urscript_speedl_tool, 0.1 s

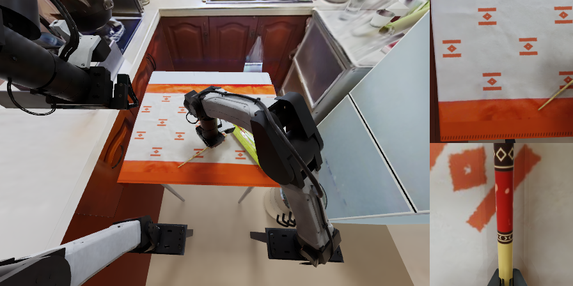R -24 544 301, 2 100 -1, 59 -2 -80, 5. L -237 248 252, 2 89 46, 100 -1 -4, 98. Camera 558, -2 87 49, 100 2 0

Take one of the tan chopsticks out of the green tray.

speedl(in_tool([0.000, 0.000, 0.000, 0.00, 0.00, 0.00]), a=5) # right
rq_move(197) # right
speedl(in_tool([0.000, 0.000, 0.000, 0.00, 0.00, 0.00]), a=5) # left
rq_move(0) # left
